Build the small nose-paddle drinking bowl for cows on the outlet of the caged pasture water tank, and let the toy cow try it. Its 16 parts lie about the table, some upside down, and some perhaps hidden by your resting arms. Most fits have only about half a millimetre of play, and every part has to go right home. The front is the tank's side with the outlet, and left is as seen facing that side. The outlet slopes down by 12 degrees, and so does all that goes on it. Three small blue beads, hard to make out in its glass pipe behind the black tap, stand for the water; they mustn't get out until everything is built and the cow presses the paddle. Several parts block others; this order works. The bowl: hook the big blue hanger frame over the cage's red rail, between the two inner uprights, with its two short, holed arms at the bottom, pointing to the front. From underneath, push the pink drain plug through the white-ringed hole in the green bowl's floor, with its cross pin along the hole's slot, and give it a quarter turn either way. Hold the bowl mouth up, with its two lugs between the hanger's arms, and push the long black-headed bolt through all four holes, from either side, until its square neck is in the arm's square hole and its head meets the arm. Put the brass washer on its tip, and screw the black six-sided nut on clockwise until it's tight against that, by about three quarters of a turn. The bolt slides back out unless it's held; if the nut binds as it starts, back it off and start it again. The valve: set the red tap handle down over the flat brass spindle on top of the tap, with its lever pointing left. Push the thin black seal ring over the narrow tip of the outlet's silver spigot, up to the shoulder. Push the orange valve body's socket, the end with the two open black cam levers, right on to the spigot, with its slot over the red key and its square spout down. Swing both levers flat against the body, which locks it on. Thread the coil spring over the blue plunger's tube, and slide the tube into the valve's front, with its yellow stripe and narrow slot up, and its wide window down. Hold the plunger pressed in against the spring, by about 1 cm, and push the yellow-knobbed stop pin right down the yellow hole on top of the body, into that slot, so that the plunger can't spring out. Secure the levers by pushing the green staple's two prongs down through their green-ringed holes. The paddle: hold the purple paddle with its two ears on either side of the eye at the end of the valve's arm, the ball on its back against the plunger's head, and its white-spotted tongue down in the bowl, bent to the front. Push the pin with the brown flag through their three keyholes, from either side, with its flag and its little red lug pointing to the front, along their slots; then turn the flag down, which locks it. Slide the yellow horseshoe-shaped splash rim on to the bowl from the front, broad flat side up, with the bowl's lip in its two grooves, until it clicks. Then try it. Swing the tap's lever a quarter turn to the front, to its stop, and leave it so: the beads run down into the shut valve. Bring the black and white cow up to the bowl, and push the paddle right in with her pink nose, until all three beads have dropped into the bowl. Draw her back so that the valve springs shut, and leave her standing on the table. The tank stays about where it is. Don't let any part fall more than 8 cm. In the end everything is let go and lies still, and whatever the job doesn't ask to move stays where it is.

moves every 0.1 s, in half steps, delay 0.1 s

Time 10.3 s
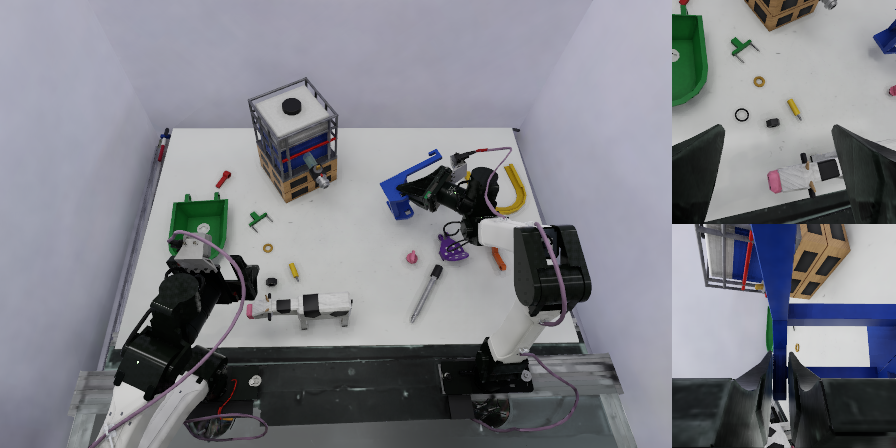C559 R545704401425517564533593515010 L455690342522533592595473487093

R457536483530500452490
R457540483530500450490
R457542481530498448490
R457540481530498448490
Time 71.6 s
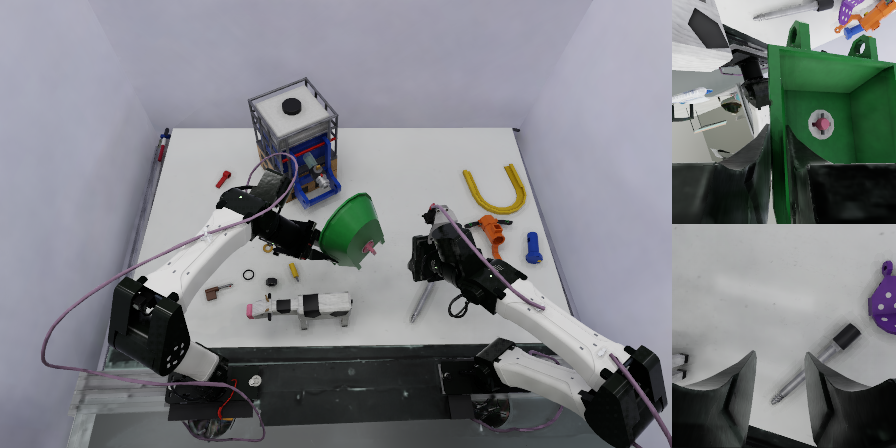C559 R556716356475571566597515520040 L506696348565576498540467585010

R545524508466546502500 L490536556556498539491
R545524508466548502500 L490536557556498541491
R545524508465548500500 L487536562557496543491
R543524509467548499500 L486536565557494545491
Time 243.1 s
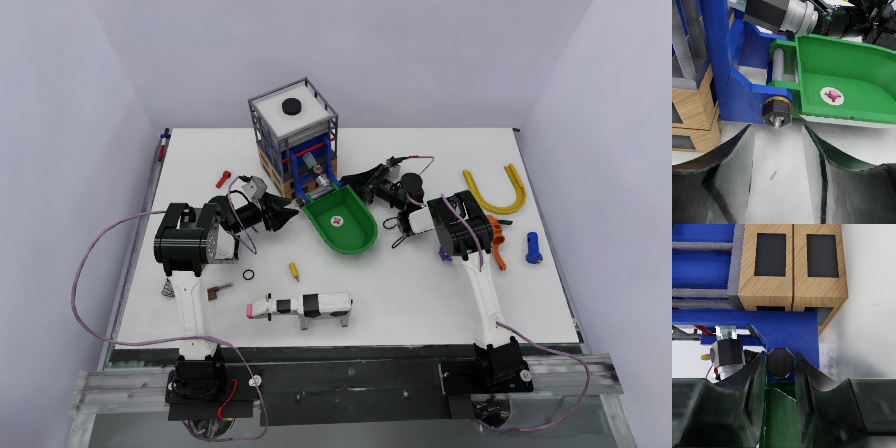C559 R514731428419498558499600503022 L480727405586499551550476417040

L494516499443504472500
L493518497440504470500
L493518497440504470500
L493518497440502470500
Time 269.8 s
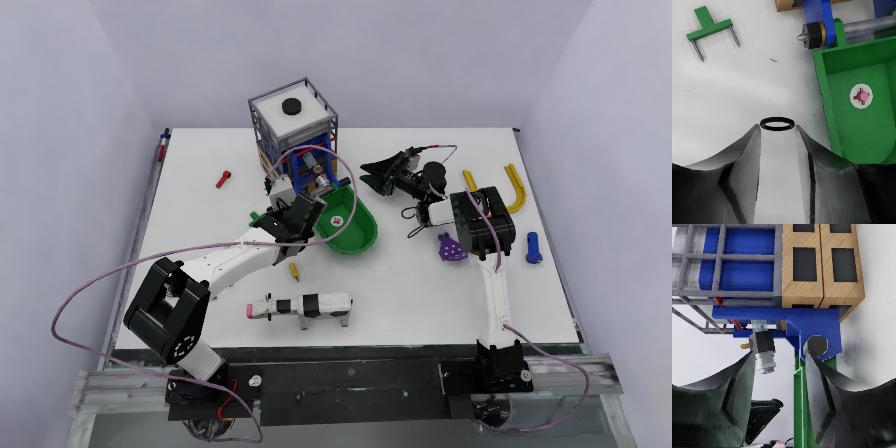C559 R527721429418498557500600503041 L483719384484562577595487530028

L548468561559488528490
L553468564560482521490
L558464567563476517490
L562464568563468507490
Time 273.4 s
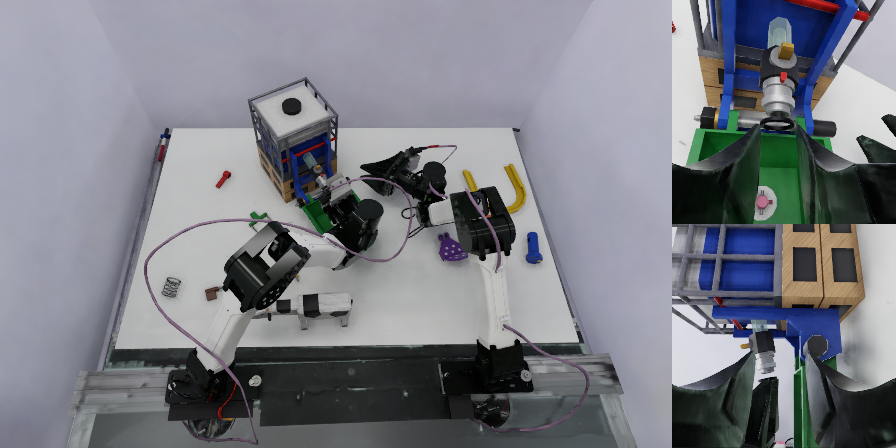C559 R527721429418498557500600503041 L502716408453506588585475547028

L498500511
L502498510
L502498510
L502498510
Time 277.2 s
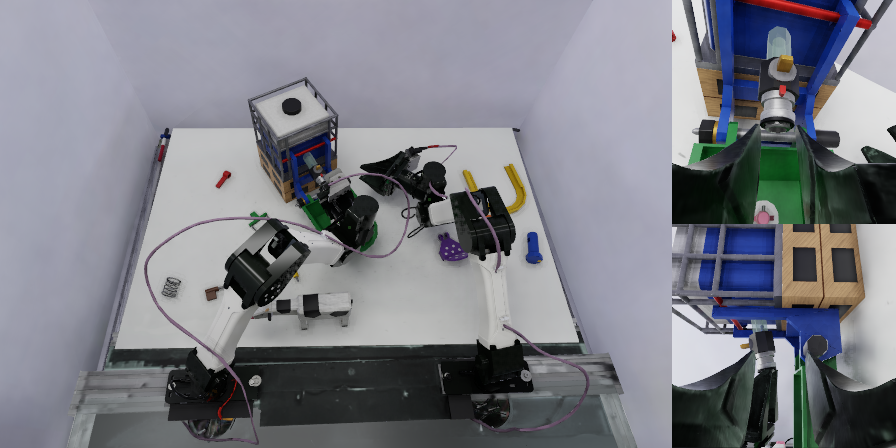C559 R527721429418498557500600503041 L501715411454505588586477546028

L495494505
L495494505
L495494505
L495494505
L497494505
L497494505
L497494505
L497496505
L497496505
L497496503
L497496503
L500498502
L506500499500500500490
L504500499500500500522
L504500499500500500522
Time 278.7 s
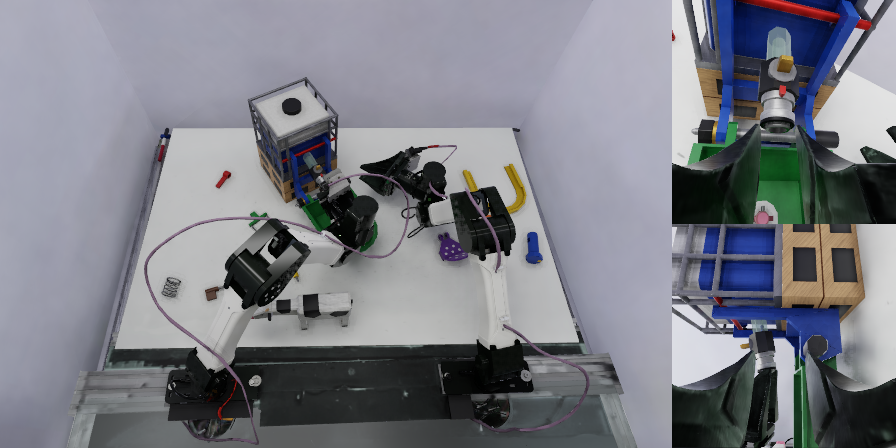C559 R527721429418498557500600503041 L501715411454504588586477546028

L504500499500500500521
L515506493495504503500
L531510481493508506500
L531512481492508508500
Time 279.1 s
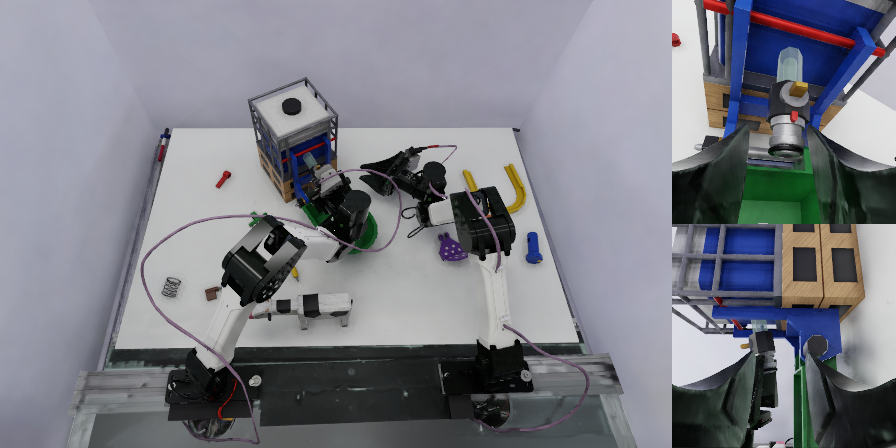C559 R527721429418498557500600503041 L497714413450503587583472548049

L527510484492506508500
L518508480493504508500
L512504479495500505500
L504504481
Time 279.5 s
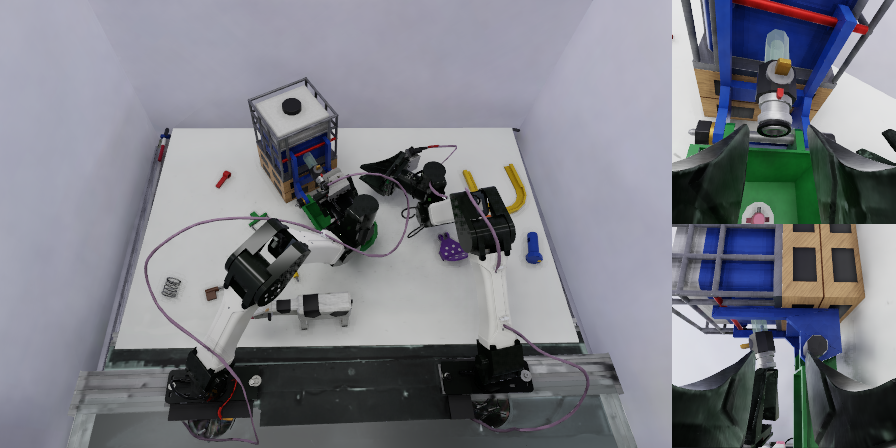C559 R527721429418498557500600503041 L502715411454505589586475546049

L502502479
L498498480
L495496479
L495496477
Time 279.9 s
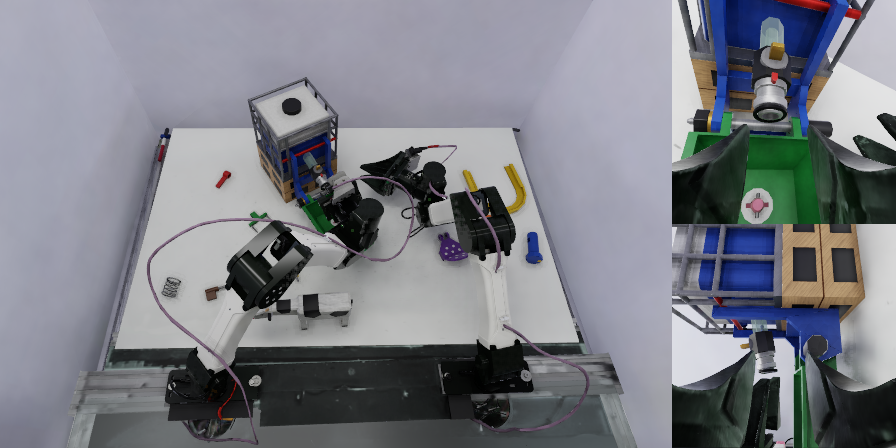C559 R527721429418498557500600503041 L505716409455505589586477545049

L494494475
L492494475
L487492480
L484492485
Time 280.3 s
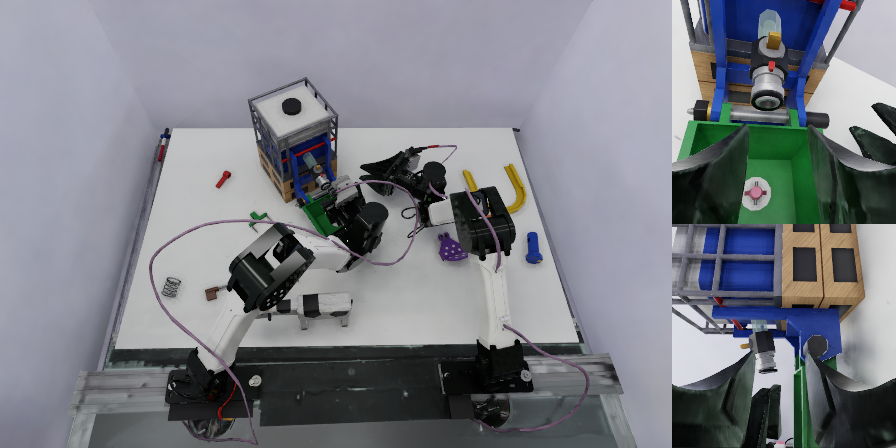C559 R527721429418498557500600503041 L507716406455505589586477545049

L481490488
L481490490
L481490490
L481490490
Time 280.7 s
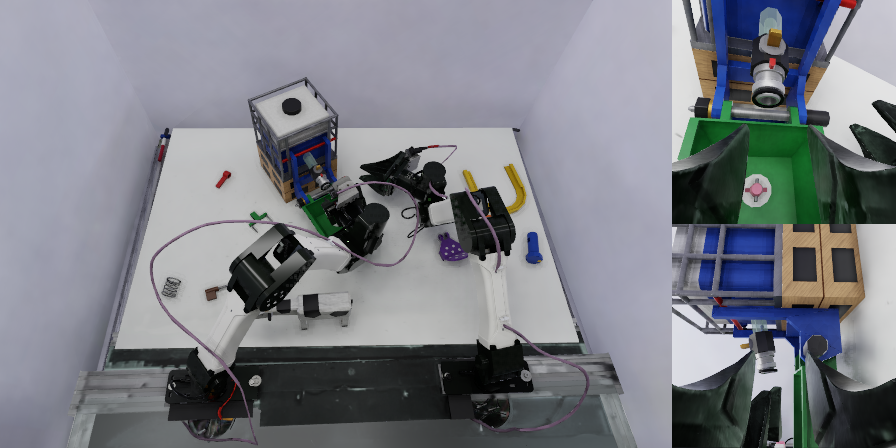C559 R527721429418498557500600503041 L506716406455505589586477545049

L484490491
L491492496
L496498499
L498504500
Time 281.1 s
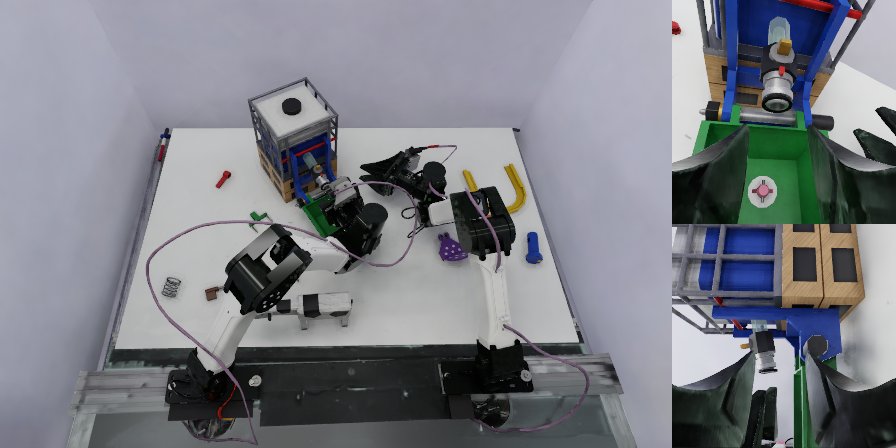C559 R527721429418498557500600503041 L504714405453505588585476547049

L500506500
L500506500
L500504500
L500504500
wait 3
R525502490495504487500
R551504482488508474500
R576504473485510460500
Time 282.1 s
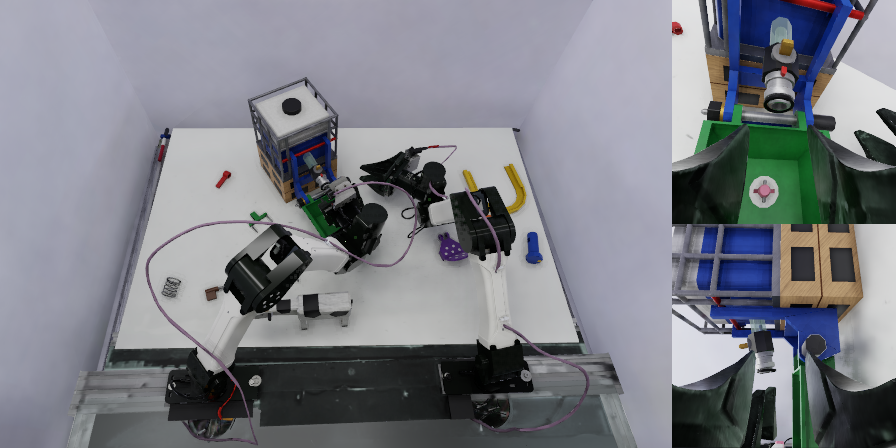C559 R527724427418504558504600499041 L504714405453505588585477547049

R595486477488512454500
R601482475493512448505
R597500468488510445505
R593526457483508442505
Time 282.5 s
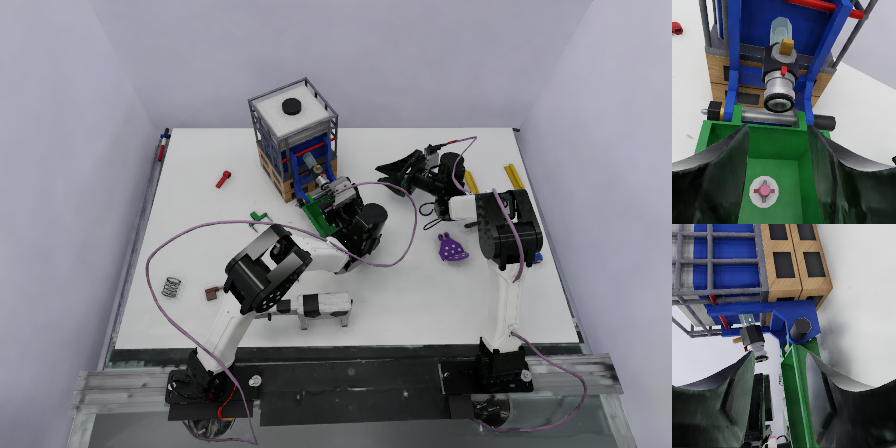C559 R541718425425521563524597496045 L504714405453505588585477547049

R594538453479508441500
R595540448479506441500
R597536448481504441500
R597526448481500441500
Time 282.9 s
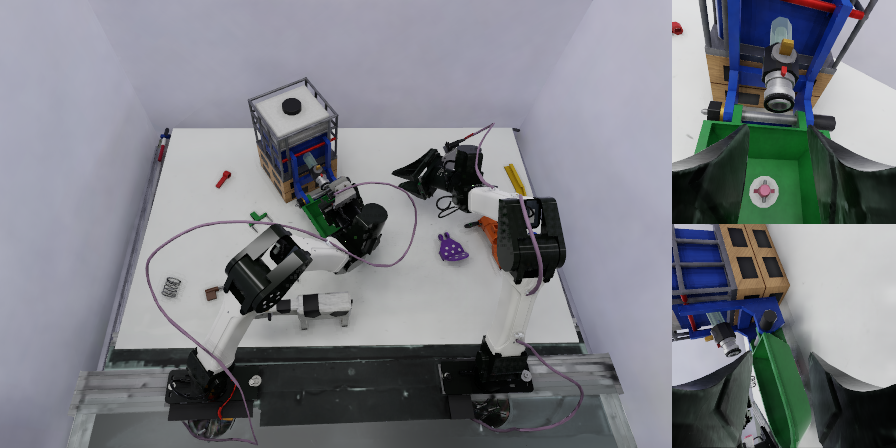C559 R554721420436544563548587488047 L504714405453505588585477547049

R597518450483496440500
R596506454485494442505
R594498454485490442505
R594496451484488444500
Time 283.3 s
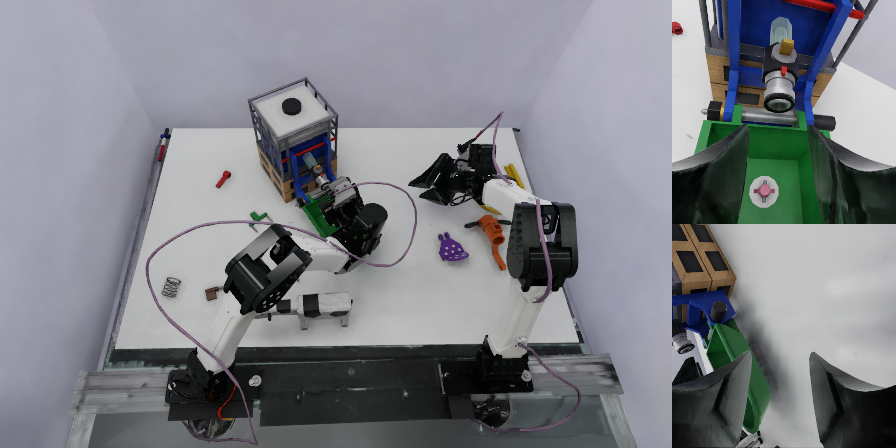C559 R566724415449564558569570483051 L504714405453505588585477547049

R593496449482486445500
R592496445480482445500
R592496443478480446500
R592494443476478448500
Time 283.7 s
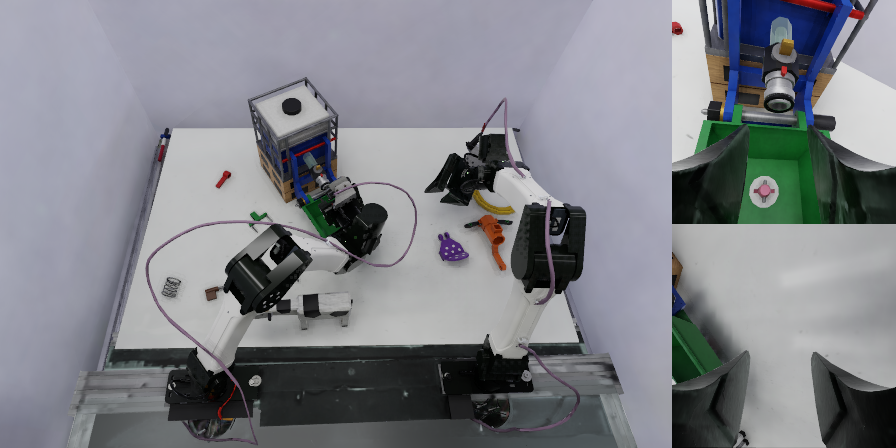C559 R578724411463579550585550484051 L504714405453505588585477547049

R591498441473478451500
R593506438467476454500
R592512436463474455500
R590522433456472459500
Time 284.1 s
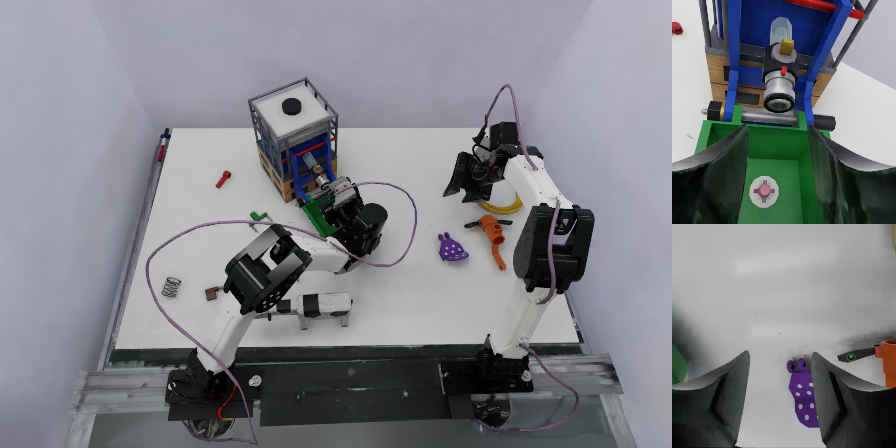C559 R590720407477588541595529491051 L504714405453505588585477547049

R588528427452472461500
R590524425449472464500
R589520423450472468500
R570514435458478477500
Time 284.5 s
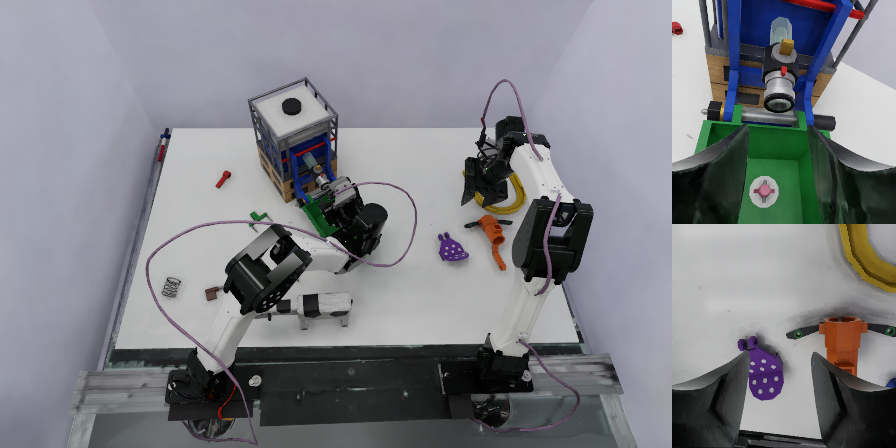C559 R601722402489597524599511500051 L504714405453505588585477547049

R561516435459480482500
R554516439460482486500
R551516446461484488500
R543514452465488489500
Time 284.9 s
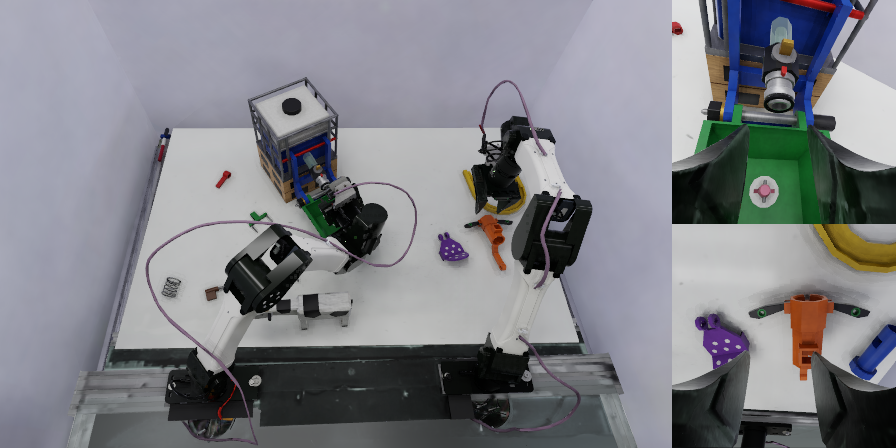C559 R609724397496599510600504507051 L504714405453505588585477547049

R531518456472492494500
R521520458479494497500
R517522466483496498500
R517526466483498498500
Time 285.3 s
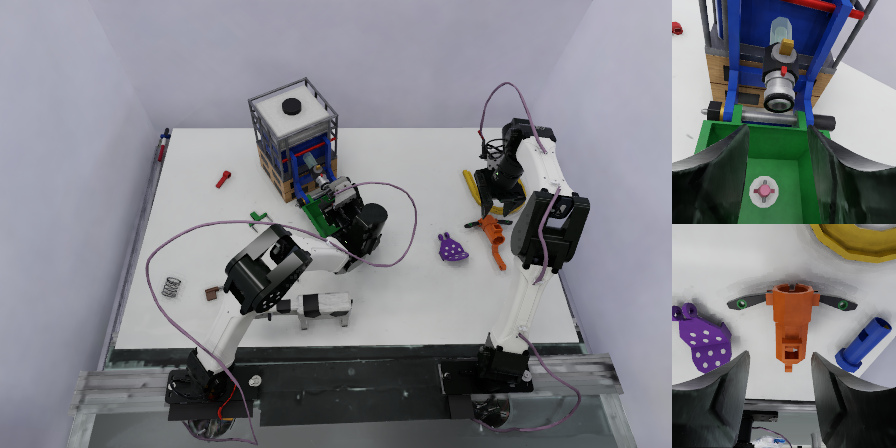C559 R611726395498600504599502511051 L504714405453505588585477547049

R515530468485500499500
R514532472485500499500
R515530474487500499500
R513524477487500499500
